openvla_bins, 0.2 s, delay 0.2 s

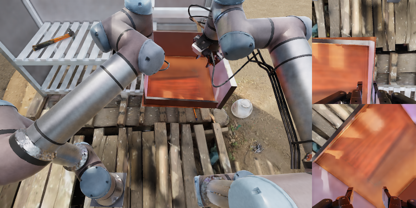R 207 -190 703, 5 31 95, -65 -71 27, 53. L -41 -144 722, 3 45 89, -100 -1 4, 20. Camera 1076, -3 -57 -82

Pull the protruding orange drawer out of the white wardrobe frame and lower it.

148 102 145 146 124 87 153 128 128 128 128 128 128 0
